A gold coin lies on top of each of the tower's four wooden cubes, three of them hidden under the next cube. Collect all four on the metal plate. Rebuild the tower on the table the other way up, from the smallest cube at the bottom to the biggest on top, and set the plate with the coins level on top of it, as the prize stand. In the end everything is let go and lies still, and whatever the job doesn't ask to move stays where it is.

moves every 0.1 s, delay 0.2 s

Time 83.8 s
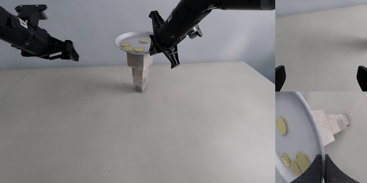C545 R507550350467576556537565433003 L433551347510576564599501484099

R500500505
R501501504
R501500502
hold
hold
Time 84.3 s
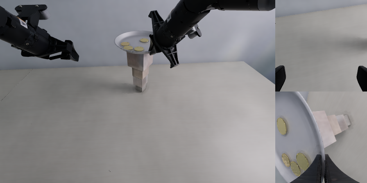C545 R507550351467576556537565434003 L433551347510576564599501484099

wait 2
R500503499
R501506499
R501508499
R501510498
R501510497
R501508498
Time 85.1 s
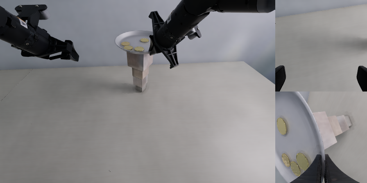C545 R507551351467575557536566434003 L433551347510576564599501484099

R501506498
R501504498499500500529
R501504498499500500529
R501505497498500499519
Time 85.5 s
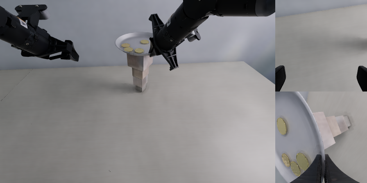C545 R507552351467575557536566434007 L433551347510576564599501484099

R501506496
R501506496
R501505496
R501504497
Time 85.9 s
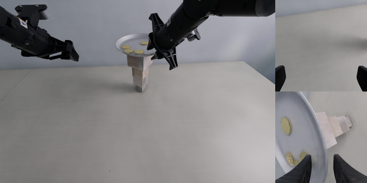C545 R507552352467575558536567434030 L433551347510576564599501484099

R501503498
R500502499
hold
hold
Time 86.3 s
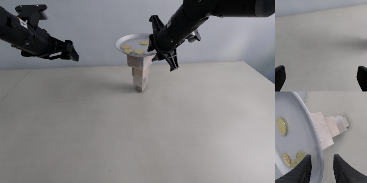C545 R508553351468576557536565433030 L433551347510576564599501484099

hold
R503494494
R506488489
R512482479500500500508
R516477472501500501508
R518481468502500501524
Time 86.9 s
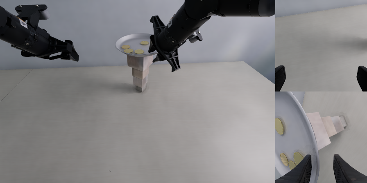C545 R509552349468577556537564432032 L433551347510576564599501484099

R517488470501500501521
R514493474501500501511
R512495479
R508495486
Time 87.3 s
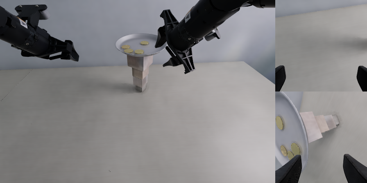C545 R514547339468577556536564433057 L433551347510576564599501484099

R506494489501500501512
R505494490501500501512
R505495490501500501507
R505495491
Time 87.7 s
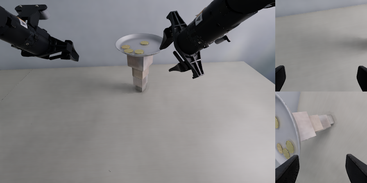C545 R517547335468577556536564433066 L433551347510576564599501484099

R505495491
R504495491
R504495491
R503496494
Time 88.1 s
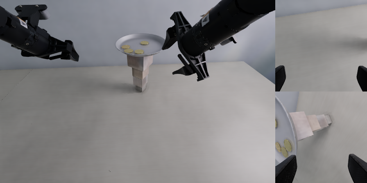C545 R519547332468577556536564433070 L433551347510576564599501484099

R502496496
R500496498
R500496498
R500495499
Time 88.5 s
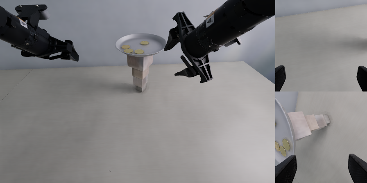C545 R520547330468577556536564433070 L433551347510576564599501484099

R500495499
R500496499
R499497499
hold
hold
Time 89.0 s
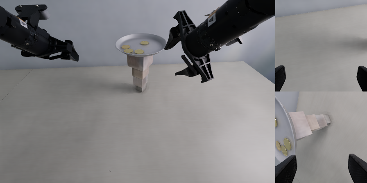C545 R520546330468576557536565433070 L433551347510576564599501484099

hold
hold
hold
hold
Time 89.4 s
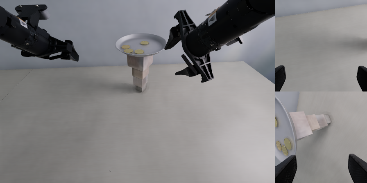C545 R520546330468576557536565433070 L433551347510576564599501484099

hold
hold
hold
hold
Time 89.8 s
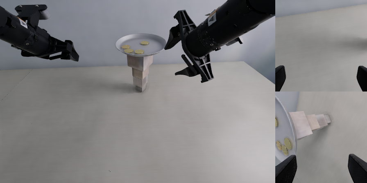C545 R520546330468576557536565433070 L433551347510576564599501484099

hold
hold
hold
hold
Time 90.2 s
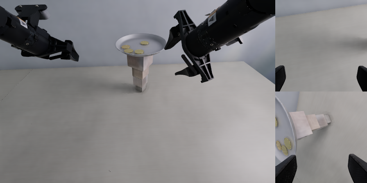C545 R520546330468576557536565433070 L433551347510576564599501484099

done
